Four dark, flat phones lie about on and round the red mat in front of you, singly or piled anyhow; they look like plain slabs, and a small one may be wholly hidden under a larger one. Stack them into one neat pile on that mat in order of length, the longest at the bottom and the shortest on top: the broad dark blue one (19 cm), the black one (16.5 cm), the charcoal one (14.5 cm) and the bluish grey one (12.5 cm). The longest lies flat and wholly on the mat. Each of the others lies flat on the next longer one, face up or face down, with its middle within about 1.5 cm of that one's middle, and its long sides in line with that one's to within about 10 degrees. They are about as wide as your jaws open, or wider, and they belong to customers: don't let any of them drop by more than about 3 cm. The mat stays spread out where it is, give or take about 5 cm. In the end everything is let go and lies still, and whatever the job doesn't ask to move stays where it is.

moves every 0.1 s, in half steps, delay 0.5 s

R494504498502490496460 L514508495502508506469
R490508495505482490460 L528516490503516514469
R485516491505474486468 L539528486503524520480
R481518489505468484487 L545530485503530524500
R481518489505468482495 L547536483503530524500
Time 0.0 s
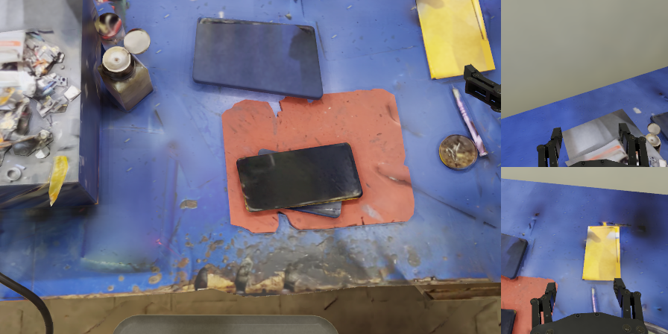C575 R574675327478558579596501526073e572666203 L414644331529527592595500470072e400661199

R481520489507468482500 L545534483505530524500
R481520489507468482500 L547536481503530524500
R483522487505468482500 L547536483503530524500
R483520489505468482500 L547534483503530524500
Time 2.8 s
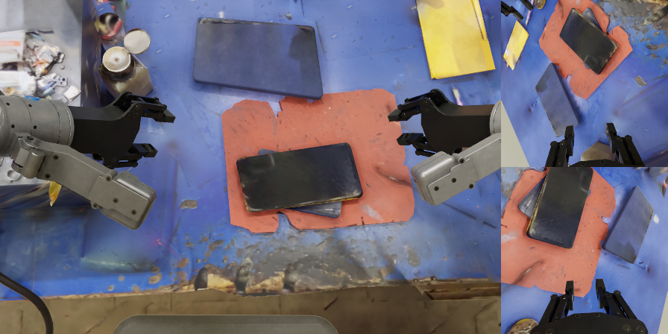C575 R548697313443578526454444569028e605642221 L477686308561577521450557435042e386646233

R482518493509468483500 L549538485505532522500e536474570
R482520493507470484500 L539540490507528524500
R484518495505474486500 L535538490505524520500
R486514497505478490500e501488522 L531532488503520514500e533480544
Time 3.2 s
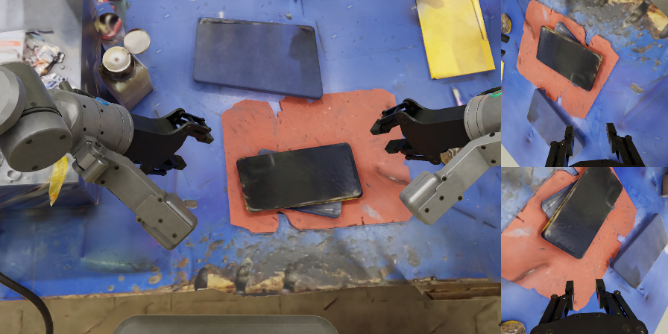C575 R545702311448584516433448552028e603642226 L486693305550586512428549451042e392646245

R492514496504486492500e505484518 L520528495503514510500e518470539
R500512498502490494500 L512522499503510510500
R498510500502492496500 L510520497502506506500
R496508500502494498500 L508516498502506504500
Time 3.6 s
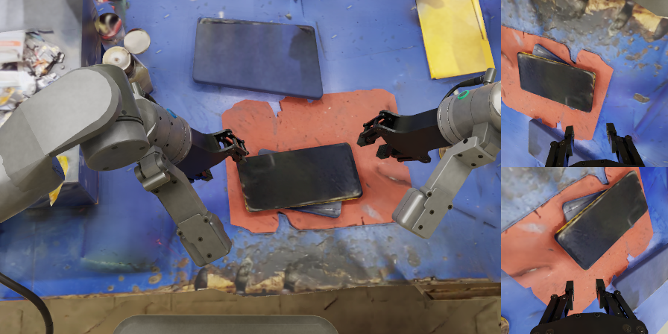C575 R542706310455589510417455533028e602642231 L495701303538592507413538469042e400643256

R494506498502496498500 L506514498e505472524
R496506500502496498500e506488508 L508514498500504504500e506466528
R496506498e507486510 L498512506502504506500
R502506500502496496500 L504512500502504504500
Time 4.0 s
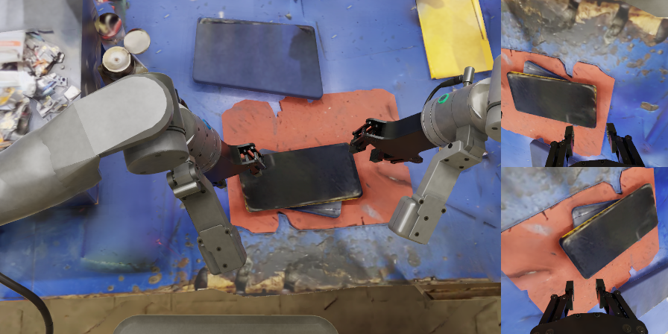C575 R540709309459591508412459523028e601641235 L499707301532595505408532478042e405640262

R502506500 L506510498
L506506500e505482514
L502502502e503482514
L496498504
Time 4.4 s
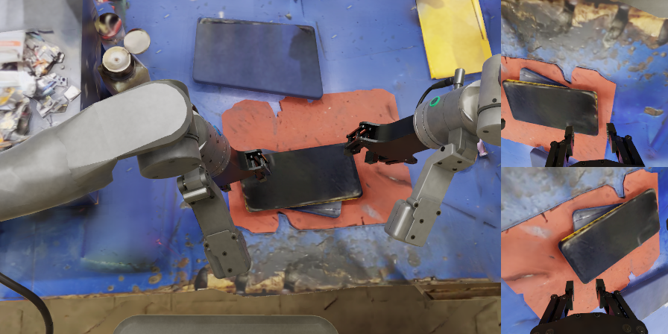C575 R539710309460591508411459520028e601640235 L500709301530595505407530481042e407637266

L498500502
hold
hold
R502500500 L496500500
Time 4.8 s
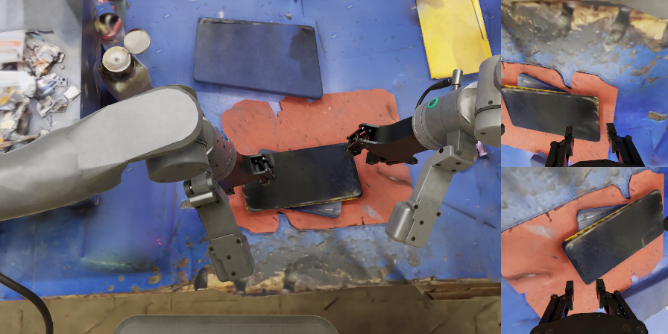C575 R539711309461592508410460518028e601640236 L501711300529596505406529482042e408636267

R504502500 L496504502
R508506500500498498500 L496506502498502500500
R508508500 L496508500e501482512
R504508500 L498506500e501482512
R498508500 L496506504
R496508498 L500508502
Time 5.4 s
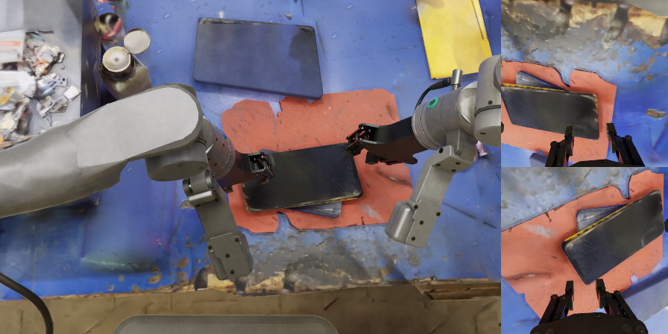C575 R539711309461592508410460518028e601640236 L501711301529596505406529483042e408635268

R496508498 L502508502
R498510498 L504508500
R498510498 L504508498
R498510498 L504510498
